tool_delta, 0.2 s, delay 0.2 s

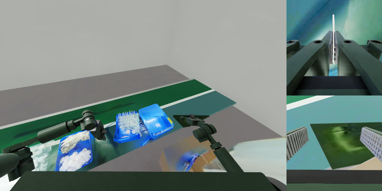R 412 735 564, -1 66 76, 100 4 -2, 85. L -338 789 380, 3 100 3, 0 3 -100, 2. Base. Camera 835, 0 63 78, 100 0 0

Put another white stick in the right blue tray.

R500500500 L597457478500510487498
